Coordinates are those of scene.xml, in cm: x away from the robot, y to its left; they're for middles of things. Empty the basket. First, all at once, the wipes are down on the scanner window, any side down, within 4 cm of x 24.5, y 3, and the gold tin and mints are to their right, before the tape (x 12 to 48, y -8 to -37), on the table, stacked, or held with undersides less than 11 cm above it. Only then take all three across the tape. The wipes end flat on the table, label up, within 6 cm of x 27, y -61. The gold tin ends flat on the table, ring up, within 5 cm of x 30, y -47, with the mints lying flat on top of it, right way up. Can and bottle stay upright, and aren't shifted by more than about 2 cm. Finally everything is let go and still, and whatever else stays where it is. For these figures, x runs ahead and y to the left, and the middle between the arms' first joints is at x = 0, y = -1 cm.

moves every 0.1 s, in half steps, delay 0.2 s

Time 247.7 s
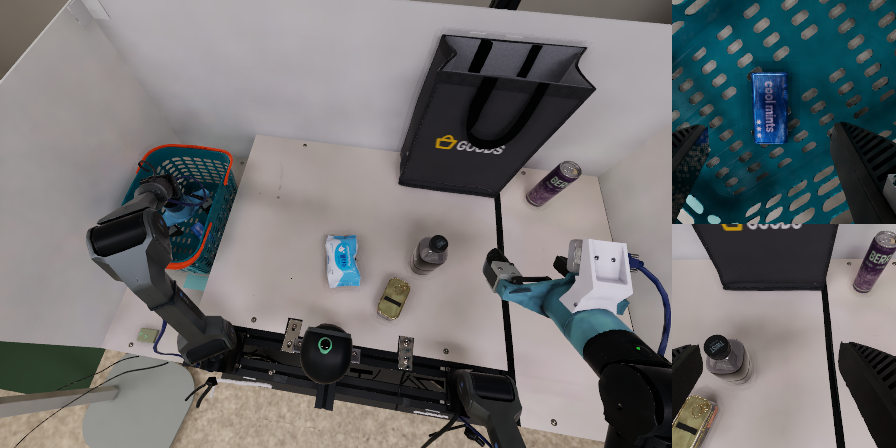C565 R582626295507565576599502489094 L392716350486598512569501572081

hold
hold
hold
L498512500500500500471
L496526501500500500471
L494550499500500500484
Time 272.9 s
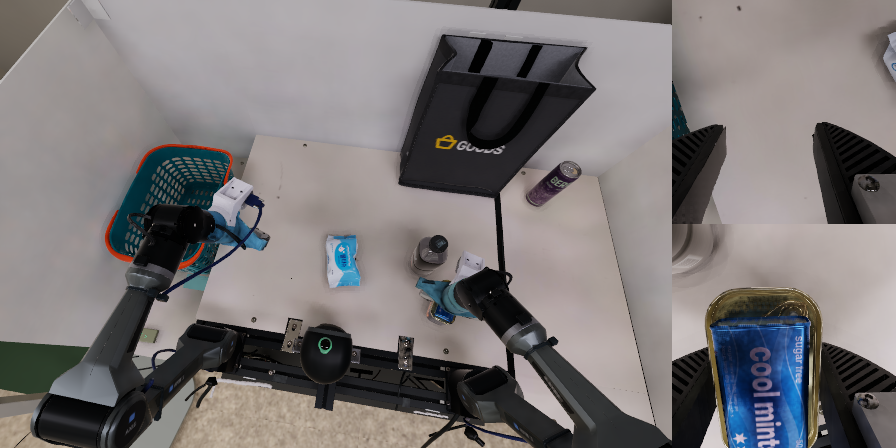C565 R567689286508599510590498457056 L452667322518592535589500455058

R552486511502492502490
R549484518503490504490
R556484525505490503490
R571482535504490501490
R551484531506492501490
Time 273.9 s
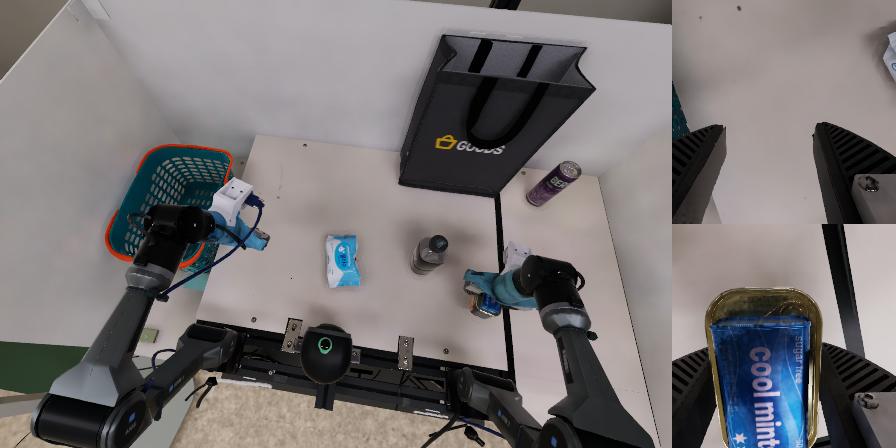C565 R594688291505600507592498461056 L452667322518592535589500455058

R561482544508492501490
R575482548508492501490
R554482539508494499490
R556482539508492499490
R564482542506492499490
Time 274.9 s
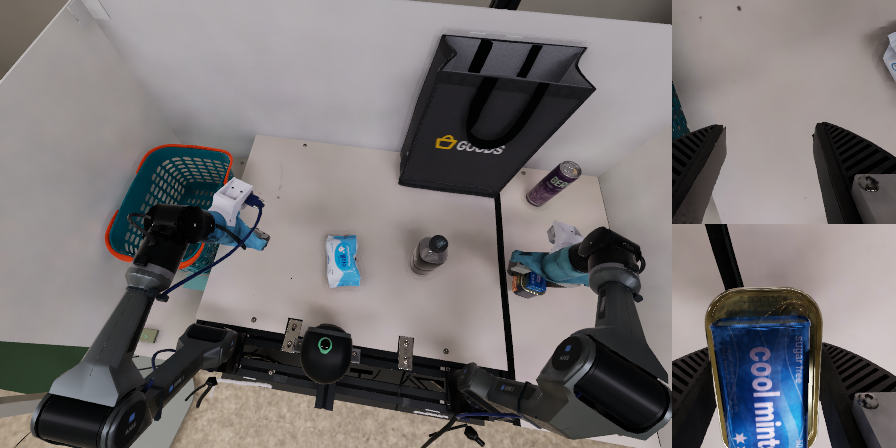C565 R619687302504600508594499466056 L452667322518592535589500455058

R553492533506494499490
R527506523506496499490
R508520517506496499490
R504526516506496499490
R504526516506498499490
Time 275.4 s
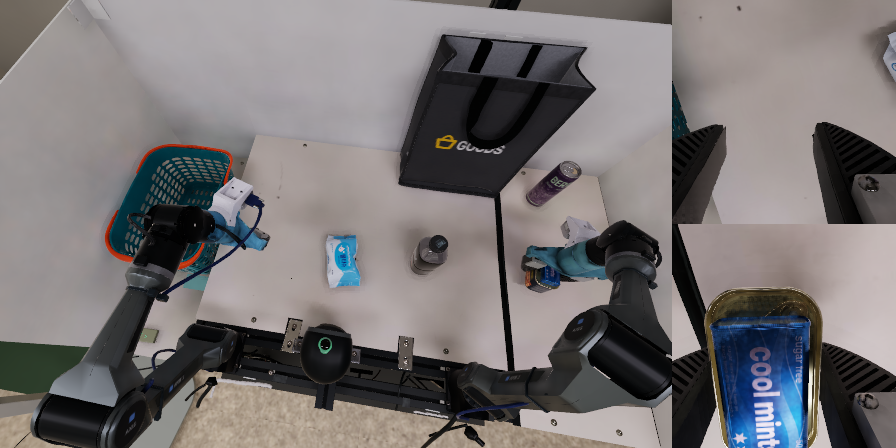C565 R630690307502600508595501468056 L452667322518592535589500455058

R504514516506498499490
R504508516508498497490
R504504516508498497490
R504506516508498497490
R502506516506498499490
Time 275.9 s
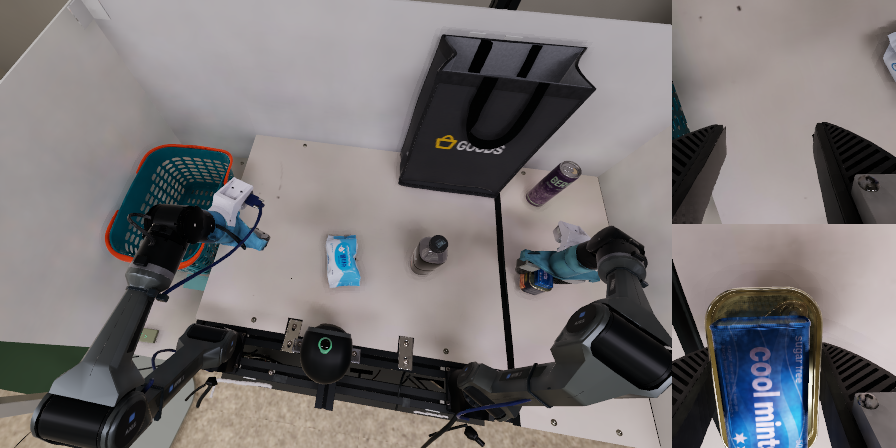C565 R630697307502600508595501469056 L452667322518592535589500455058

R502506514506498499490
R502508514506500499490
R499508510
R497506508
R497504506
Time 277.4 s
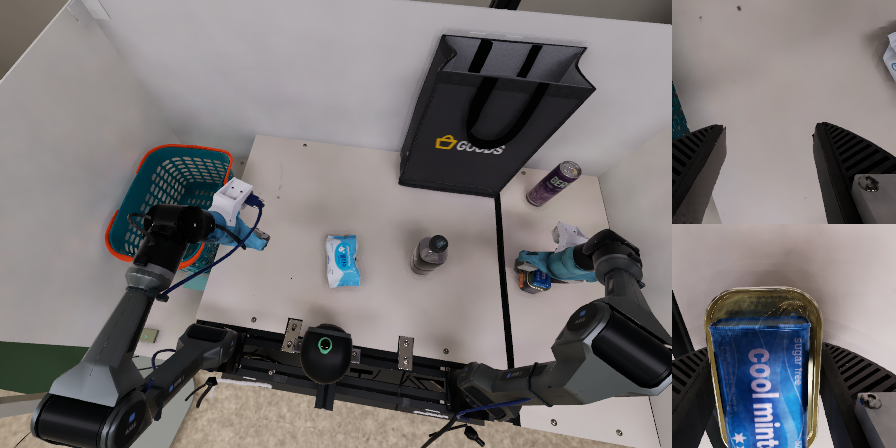C565 R631699308503599510595500469065 L452667322518592535589500455058

R496404501
R490374499
R464398487502496500500
R436434476502494500500
R419462469500492500500
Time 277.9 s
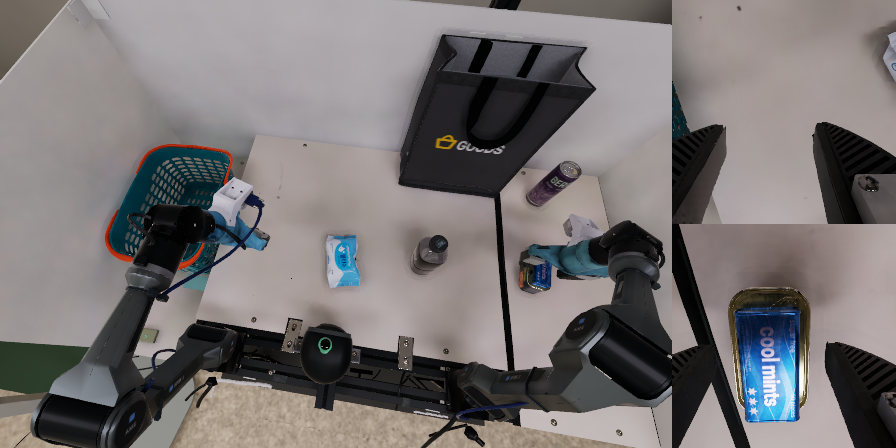C565 R630687308502599512595501469075 L452667322518592535589500455058

R438478476
R438484476500496500500
R432488473500496500500
R419490469502494500500
R438490476502494500500
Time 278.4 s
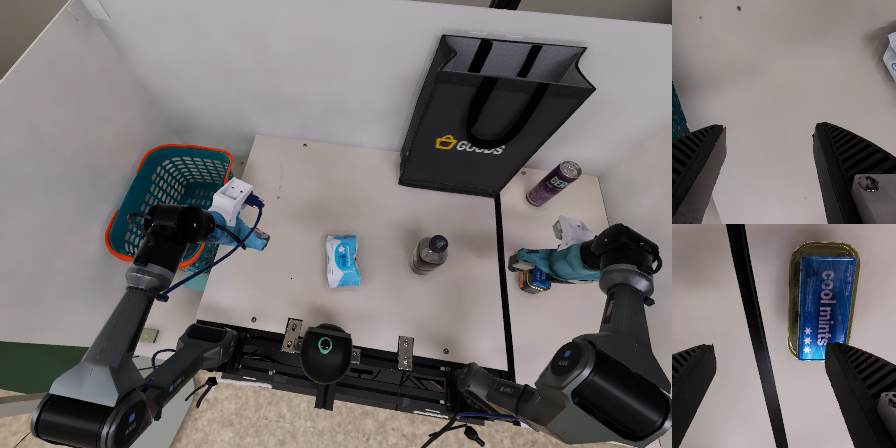C565 R617681303501599512596502473075 L452667322518592535589500455058

R440490478502494500500
R434490477504494497500
R421490470504494497500
R440490478
R442490478502496498500
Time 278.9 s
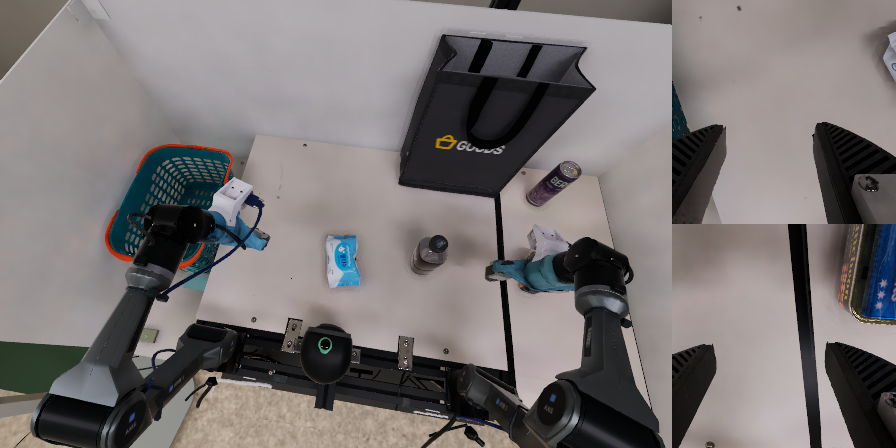C565 R604681298500599512597503477075 L452667322518592535589500455058

R436490474502496498500
R425492468502494500500
R444492471
R440494476502496500500
R433494479504494497500
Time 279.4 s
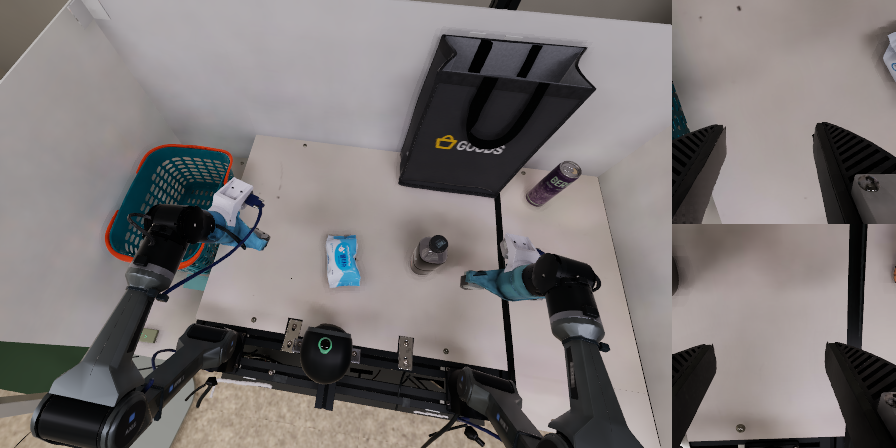C565 R588680293499599514598504482075 L452667322518592535589500455058

R420494477504494499500
R443492482
R442492490502498500500
R435492495500496498500
R423494496500494498500
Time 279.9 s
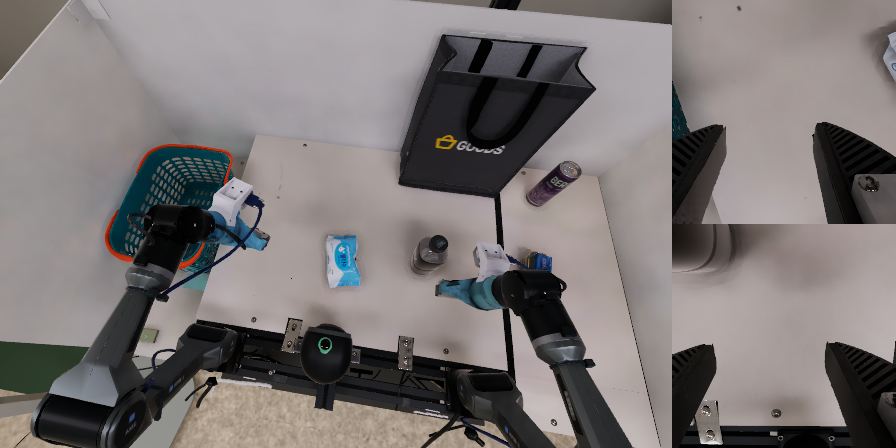C565 R573681289498599516599504486075 L452667322518592535589500455058

R441494500
R443492510500498498500
R434490521502496498500
R423490527
R441490524504498499500
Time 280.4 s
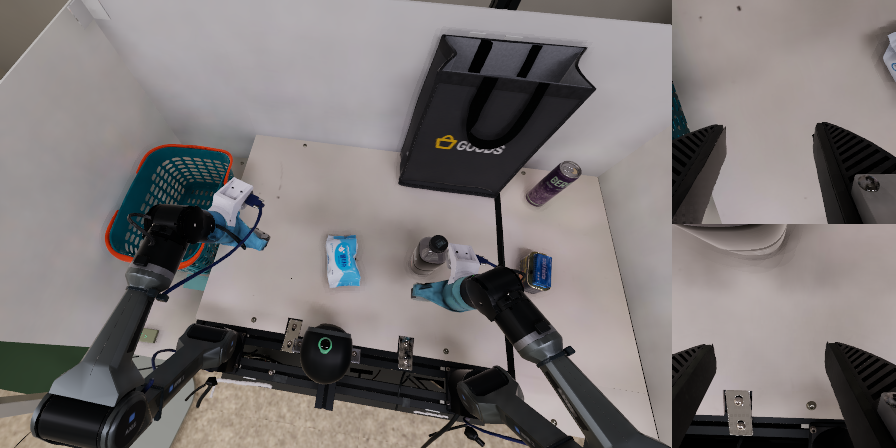C565 R560681288498599514599503490075 L452667322518592535589500455058

R439490528506496501500
R434490535506494501500
R421490541506494501500
R438490533504496501500
R438490533504496501500
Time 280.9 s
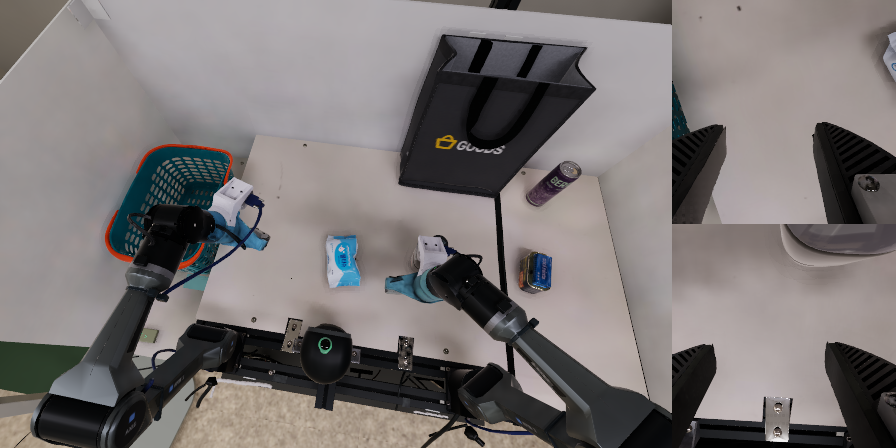C565 R546681293498599514600503494075 L452667322518592535589500455058

R434492535504494499500
R423492539506494499500
R440490530506494501500
R438490533504496501500
R432490535504494501500
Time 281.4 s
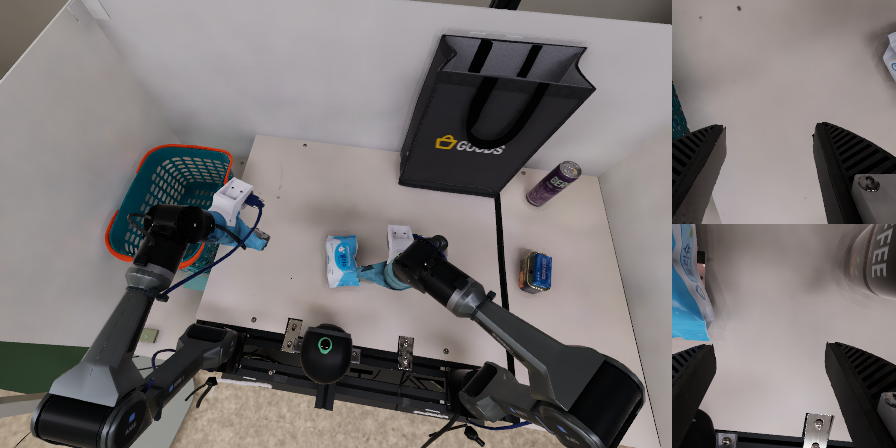C565 R531682299497599515600503498075 L452667322518592535589500455058

R424490537504494501500
R441490526504494499500
R451490523
R458490520502496498500
R462490519
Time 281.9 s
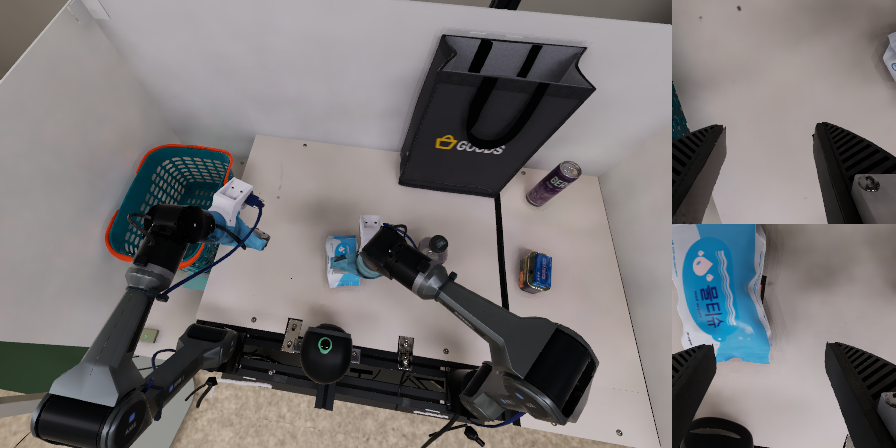C565 R517682305495599516600505502075 L452667322518592535589500455058

R468490514
R473490512502498498500
R479490509
R485490508502498498500
R487488506
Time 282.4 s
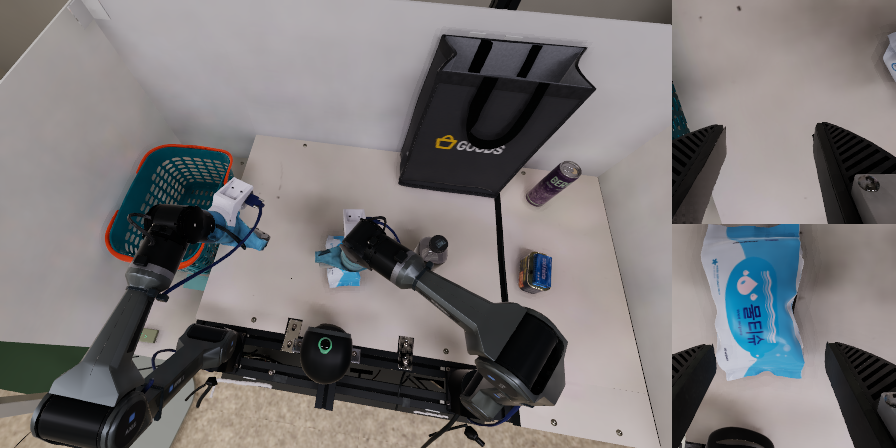C565 R510683308495599516600505504075 L452667322518592535589500455058

R485488506504498499500
R485488506
R489488506
R493488507
R497488505
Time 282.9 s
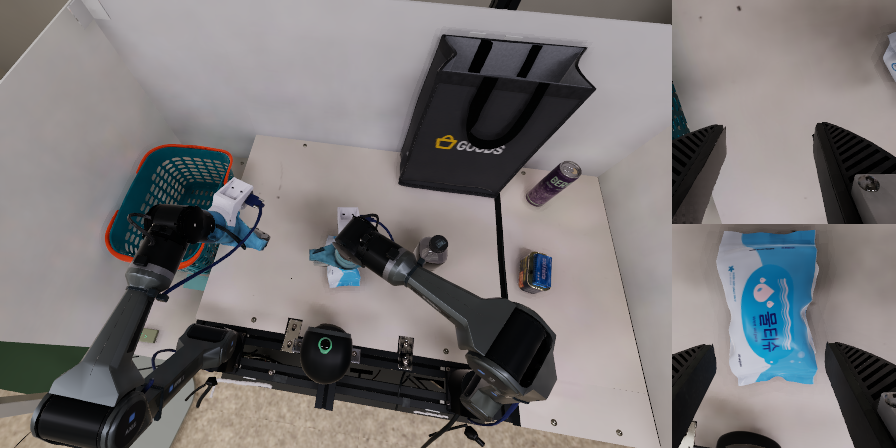C565 R507683309494599516600505504075 L452667322518592535589500455058

R499488504
R500488502
R500488502
R500490502
R502494500
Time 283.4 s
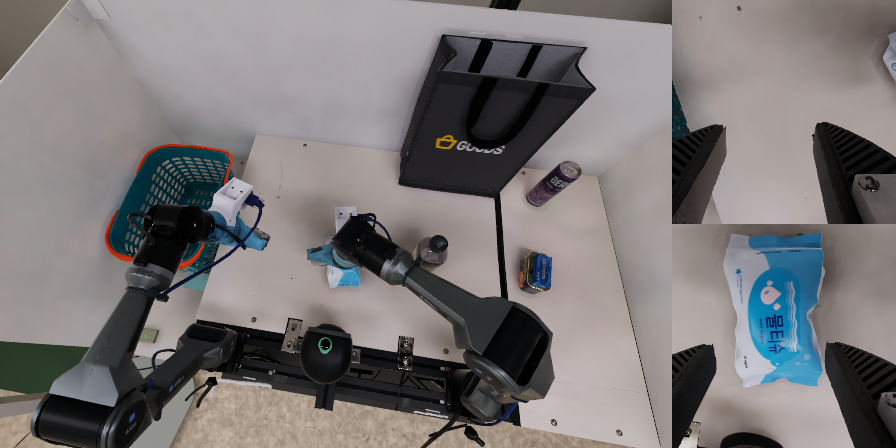C565 R506683310494598517600505504075 L452667322518592535589500455058

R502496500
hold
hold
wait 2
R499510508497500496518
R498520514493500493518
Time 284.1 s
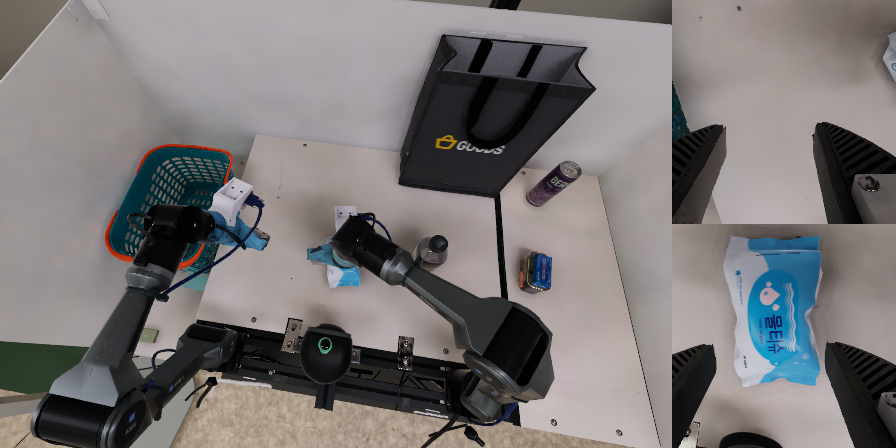C565 R506682310495598517600504505075 L452667322518592535589500455058

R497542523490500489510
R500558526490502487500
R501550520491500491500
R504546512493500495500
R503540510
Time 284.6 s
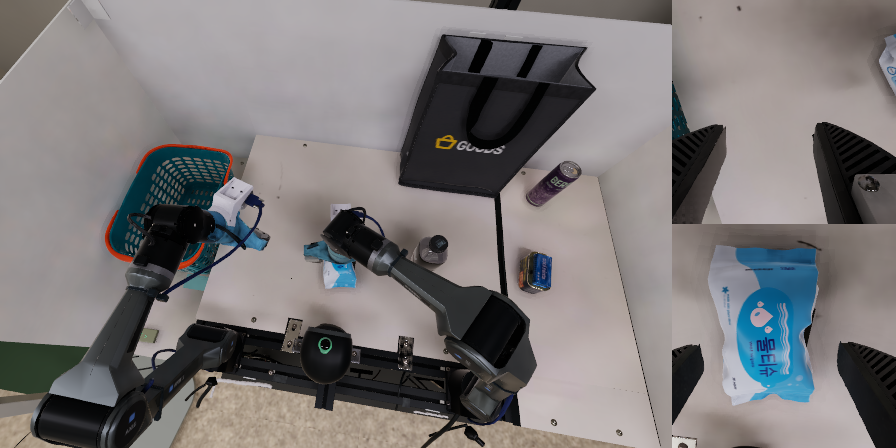C565 R505687313500599513600500503092 L452667322518592535589500455058

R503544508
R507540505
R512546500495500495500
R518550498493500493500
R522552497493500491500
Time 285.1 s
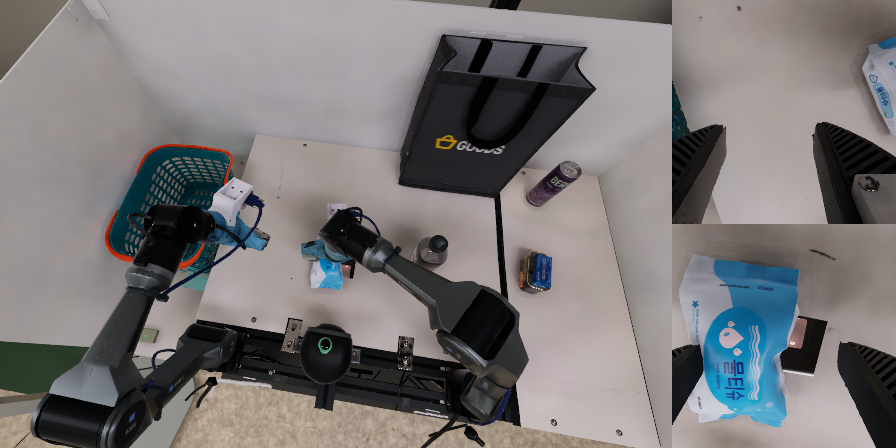C565 R503690315498599515600502504093 L452667322518592535589500455058

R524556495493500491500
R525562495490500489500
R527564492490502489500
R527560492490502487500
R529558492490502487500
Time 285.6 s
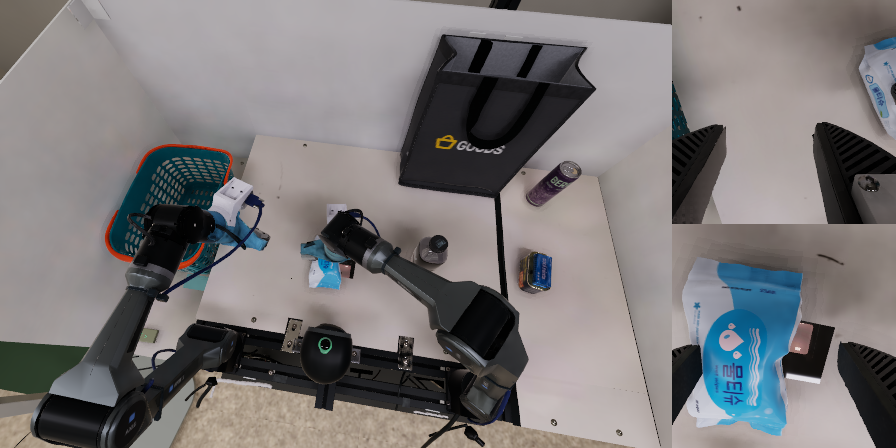C565 R502691316496599516600504504093 L452667322518592535589500455058

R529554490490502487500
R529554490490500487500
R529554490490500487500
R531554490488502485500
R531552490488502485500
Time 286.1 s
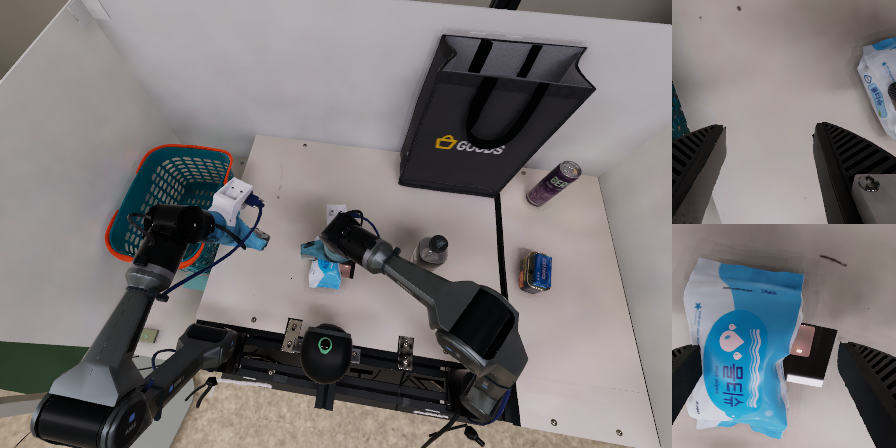C565 R501692316495598517600504505093 L452667322518592535589500455058

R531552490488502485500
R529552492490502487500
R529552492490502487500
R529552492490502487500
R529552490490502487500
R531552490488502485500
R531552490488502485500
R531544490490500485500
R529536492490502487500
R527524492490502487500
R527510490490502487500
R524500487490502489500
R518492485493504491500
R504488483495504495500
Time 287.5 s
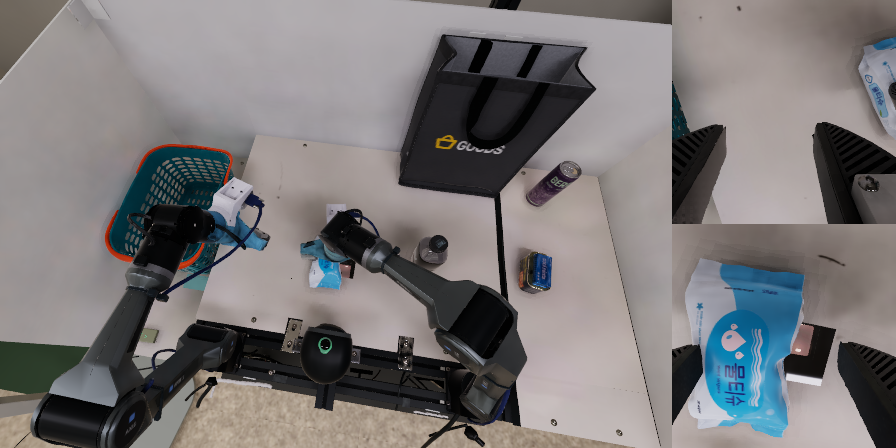C565 R502692316496599516600503504093 L452667322518592535589500455058

R491484481498506500500
R479482481503508504500
R471478480505508507500
R480482487503506506500
R489488495
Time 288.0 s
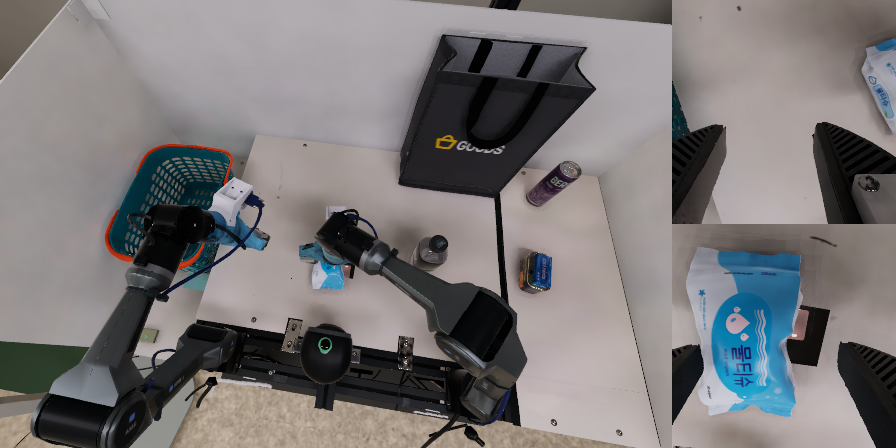C565 R502689312499599514600501501093 L452667322518592535589500455058

R498494500
R500496502
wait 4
R497498505500502502500
R491498507503506504500
R485510512500508502500
R484522514500510500500
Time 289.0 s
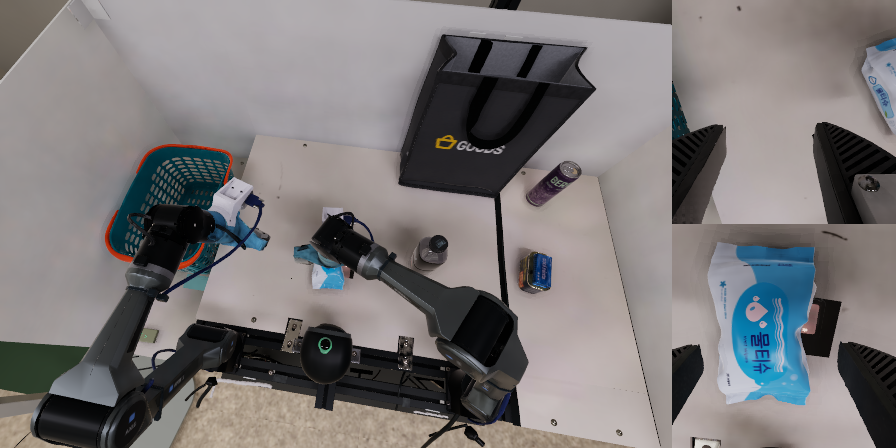C565 R499687311497599515600503499093 L452667322518592535589500455058

R489540512497508494500
R497550506495504491500
R501550504495502491500
R500536502495500493500
R500528502
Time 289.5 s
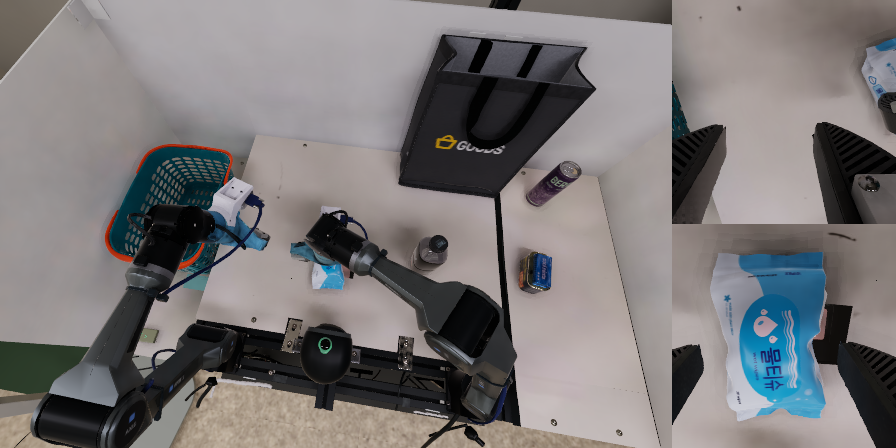C565 R497691313499599514600502493093 L452667322518592535589500455058

R501526504
R501528504
R503532504
R503534504
R502534502497500496500
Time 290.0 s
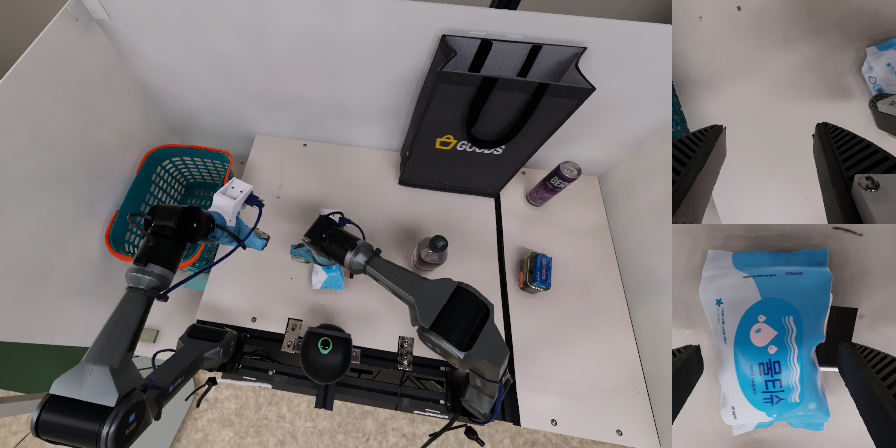C565 R497695313501599513600500493093 L452667322518592535589500455058

R502530502
R502524502
R502518502
R500514502
R500514502
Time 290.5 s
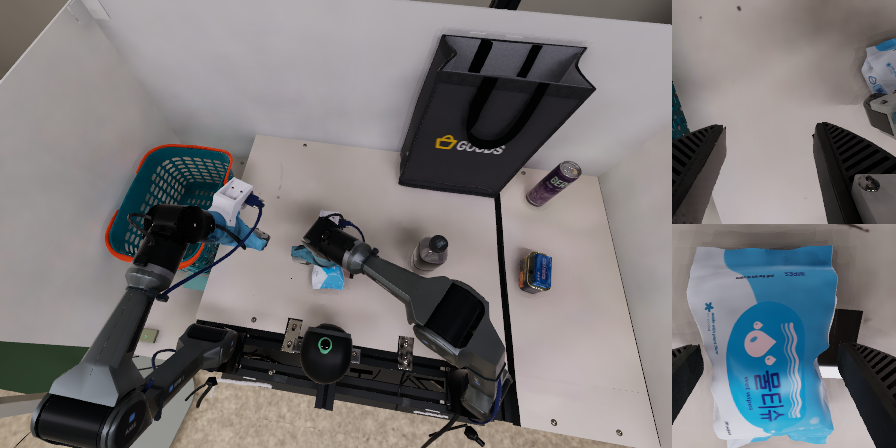C565 R497698313502599512600499493093 L452667322518592535589500455058

R500514502
R500512502
R502508500
R502506500
R502504500
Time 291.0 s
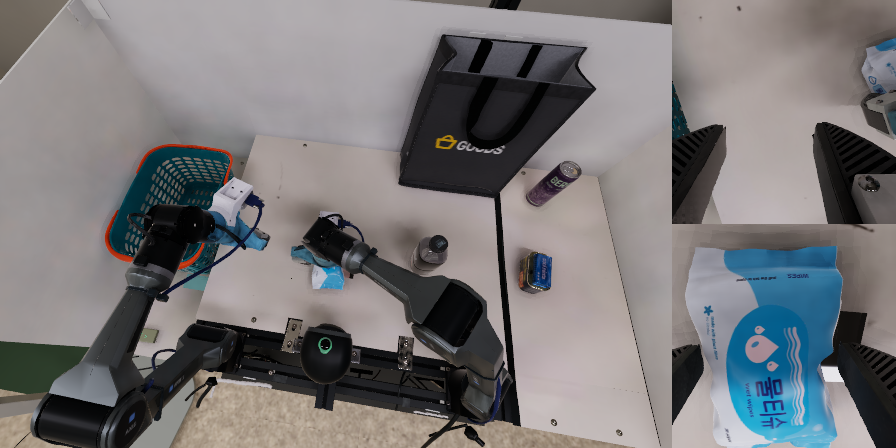C565 R497699314502599512600499493093 L452667322518592535589500455058

hold
hold
hold
R502500500500500500460
R502500500500500500460
R502498500500500500460
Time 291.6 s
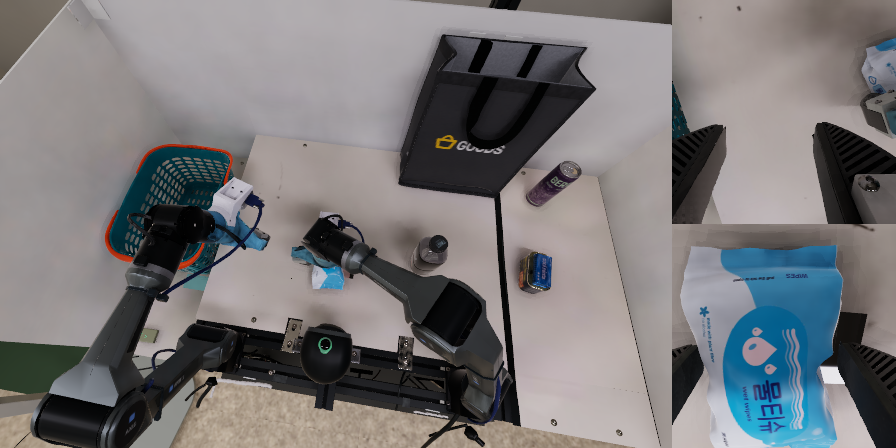C565 R497700314502599512600498493088 L452667322518592535589500455058

R500498500500500500460
R500498500500500500460
R500498500500500500460
hold
hold
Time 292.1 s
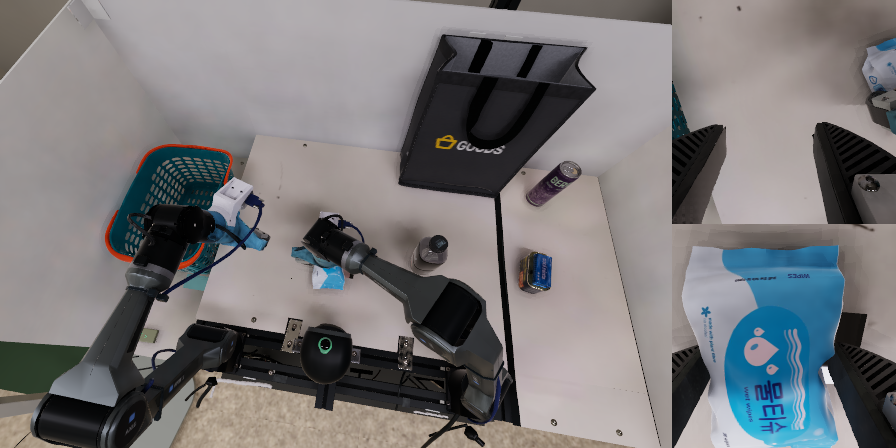C565 R497700314503599512600498493078 L452667322518592535589500455058

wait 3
R500476498502500502490
R500452498
R519418491507500507490
R537386487512500515490
R564378479514500516490
R585386472512500515490
R598398466514500512490
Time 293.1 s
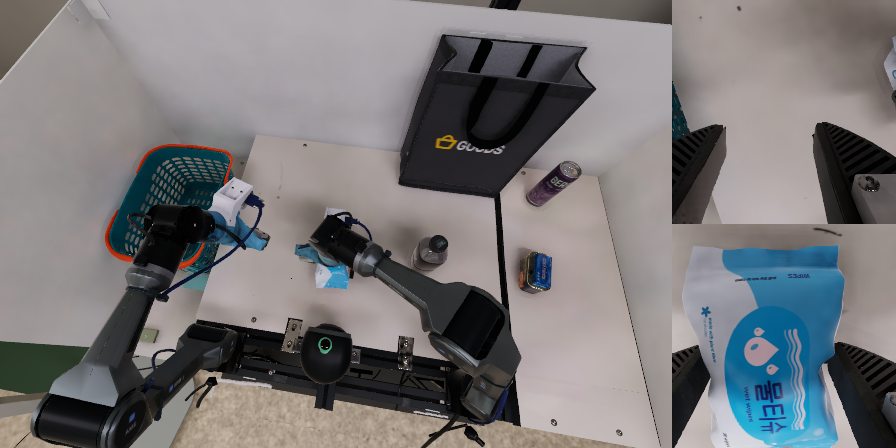C565 R501689312499599515600503492078 L452667322518592535589500455058

R600402462514500514490
R600404462519500518490
R598402464523500519490
R600406464527500519490
R600410466529500518490
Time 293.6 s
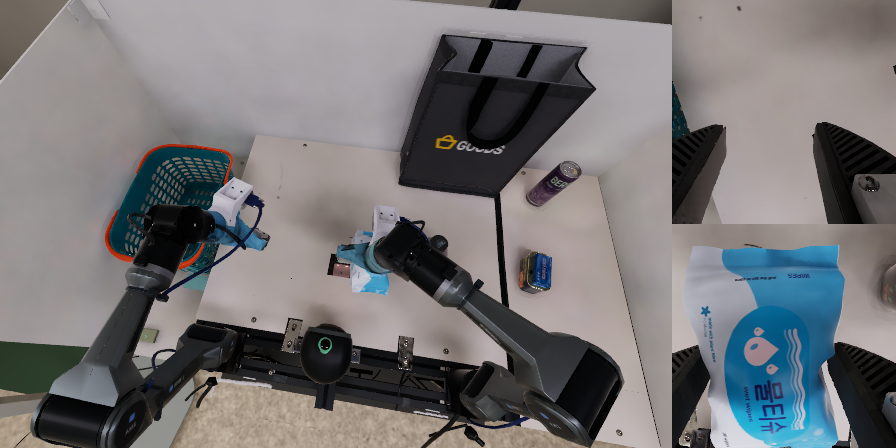C565 R521670306492597523599511490078 L452667322518592535589500455058

R593432473528500512490
R584450478525500507490
R576462484523500505490
R553472491517498504490
R554478495514500498490
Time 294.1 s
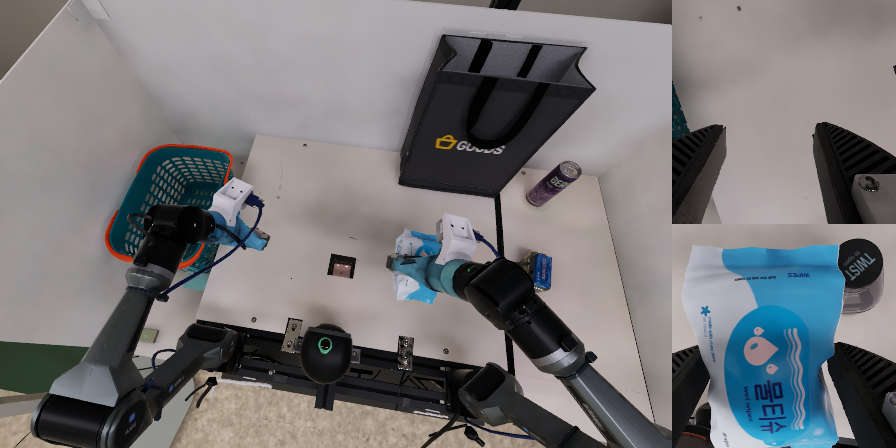C565 R544654299484589541597523490078 L452667322518592535589500455058

R560484496513502494490
R574488494515504492490
R556490496513500494490
R556496498509500491490
R561500502504502487490
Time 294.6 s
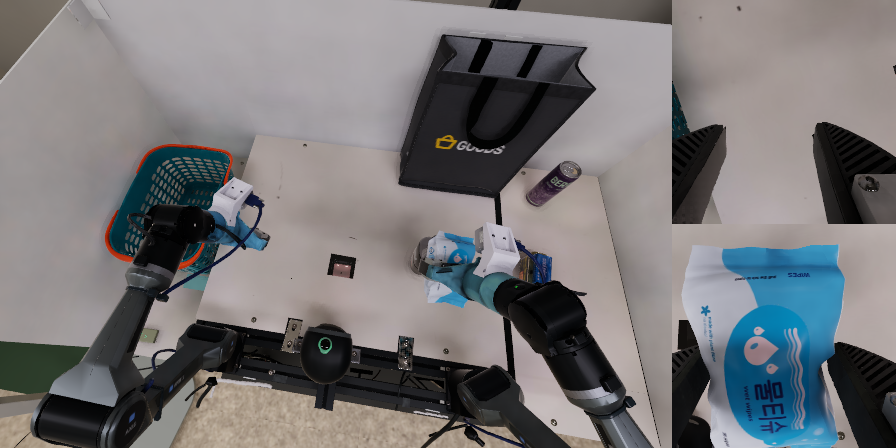C565 R558652298488587548597520487078 L452667322518592535589500455058

R571504502504504485490
R553502503504502487490
R553504503500500488490
R561504506498502488490
R575508506496504484490
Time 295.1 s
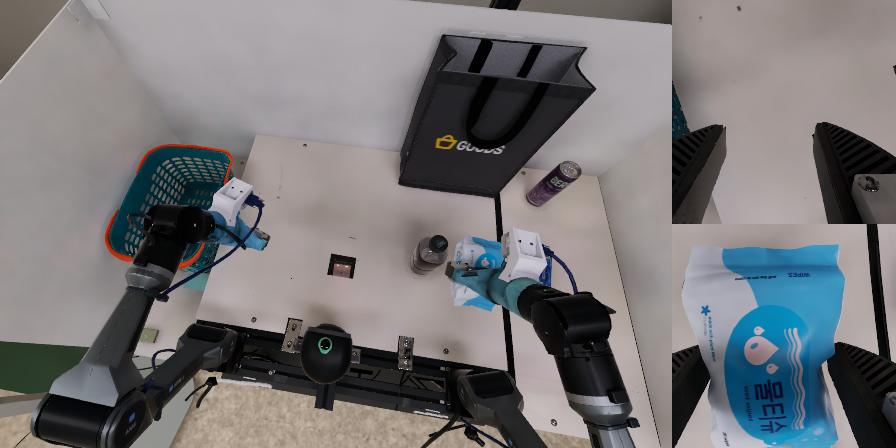C565 R574655297500587549598510482078 L452667322518592535589500455058

R553506507496500488490
R553508507493500491490
R562512510491500491490
R574514510489502491490
R556506511493500493490
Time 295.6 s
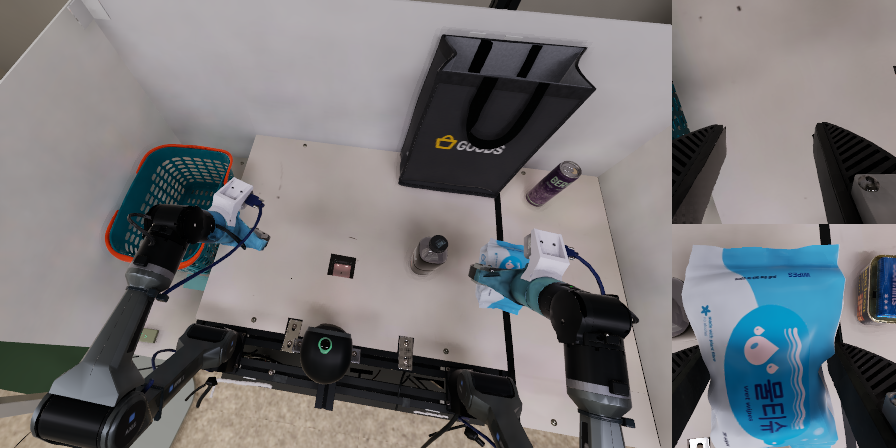C565 R588658296510589544597501477078 L452667322518592535589500455058

R556502515493500495490
R565504515494500497490
R577506516492500497490
R559502516
R561502518496498499490
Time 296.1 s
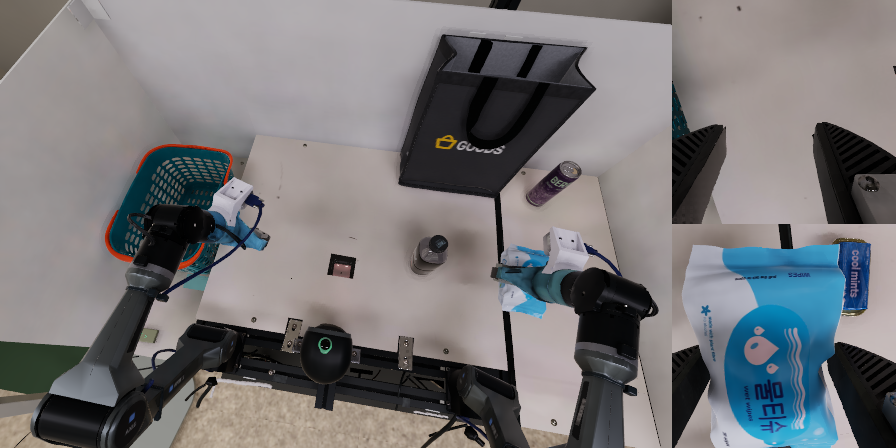C565 R602663295514594532596495474078 L452667322518592535589500455058

R569504519496500499490
R581506519496500501490
R563502518498498500490
R565502519500498500490
R571504519500498500490
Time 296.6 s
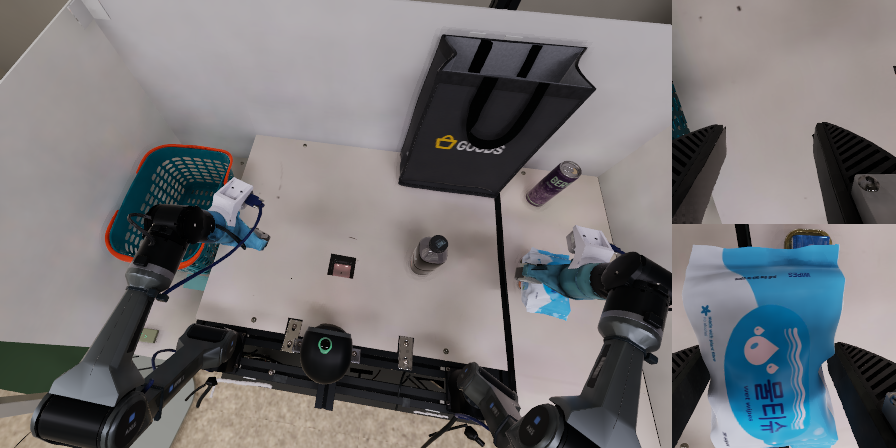C565 R616667294513597523596494472078 L452667322518592535589500455058

R583508519498500500490
R565504517
R567504517502500500490
R575506516
R587508516502500500490
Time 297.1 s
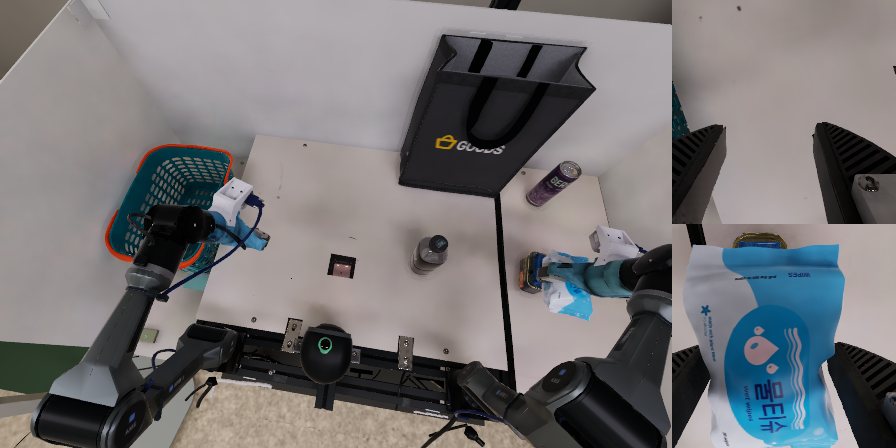C565 R630671295511598517596495471078 L452667322518592535589500455058

R567504517
R567504517
R573506516506500497490
R585510517
R569506517505500495490
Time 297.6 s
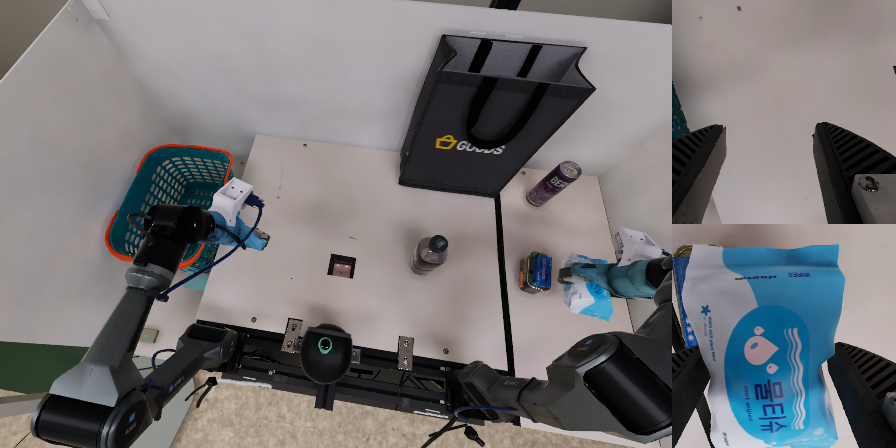C565 R642674295509598515595496470078 L452667322518592535589500455058

R567512517504500497490
R571520517
R579528516502500500490
R558520514
R532532516503498504490
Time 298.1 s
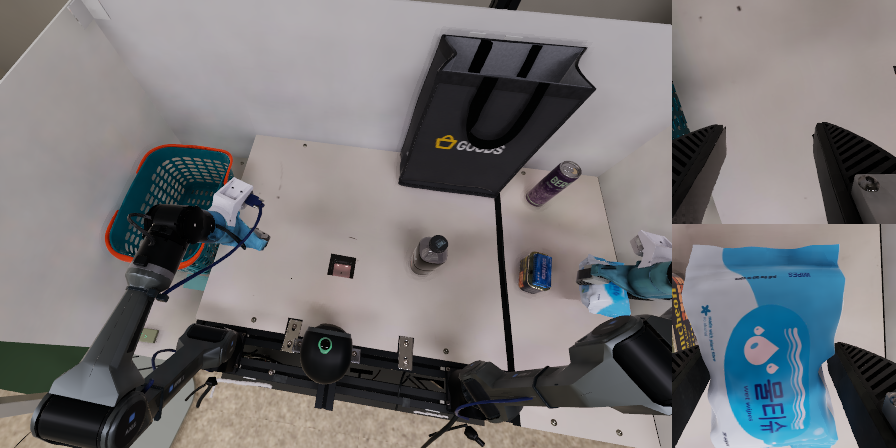C565 R658681295508599513595497468078 L452667322518592535589500455058

R514542514501496506490
R508548515501496506490
R508544515501498506490
R508530515
R506524513
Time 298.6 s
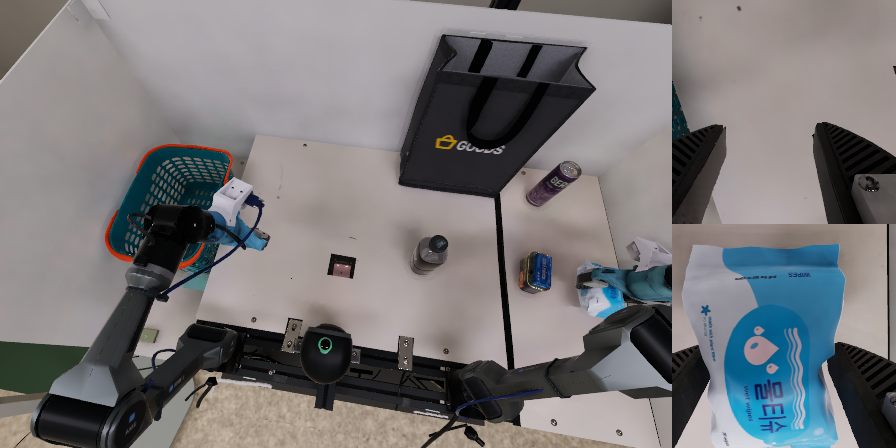C565 R663691295502599510595501469078 L452667322518592535589500455058

R506518513506498497490
R504516514506498497490
R504514514506498499490
R504512514
R504512514
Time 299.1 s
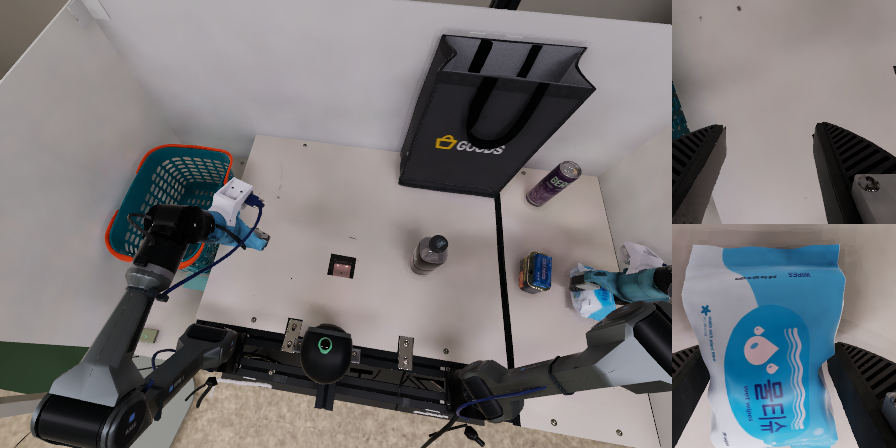C565 R663697295501600509595502469078 L452667322518592535589500455058

R504512512
R504510512
R504506512
R504506512
R504506512
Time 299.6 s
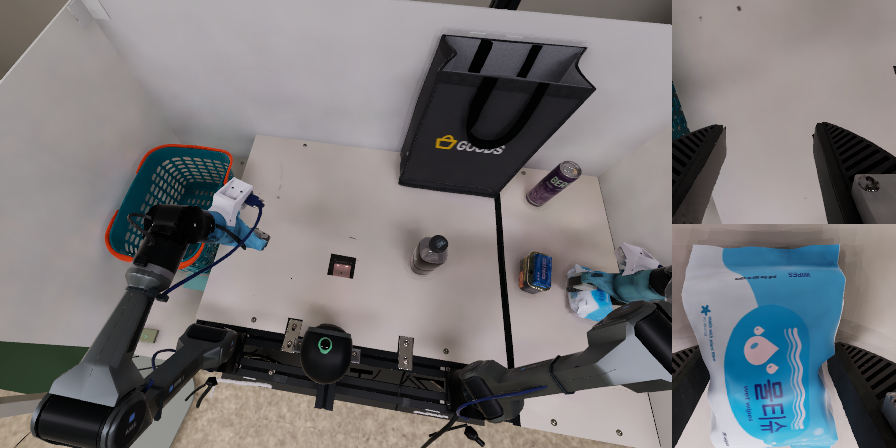C565 R663699295501600510595503469078 L452667322518592535589500455058

R502506512
R501506510
R501504510
R501504510
R499504508
R499504504
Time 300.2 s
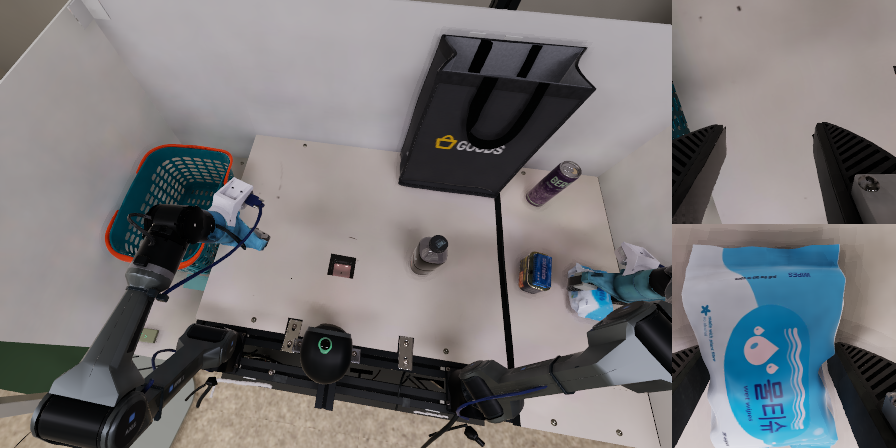C565 R664699296501599511595502469078 L452667322518592535589500455058

R496504503
R496504503
R496504501
R496504501
R496504501
R498502500
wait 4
R500500500500500500516
R500498500500500500516
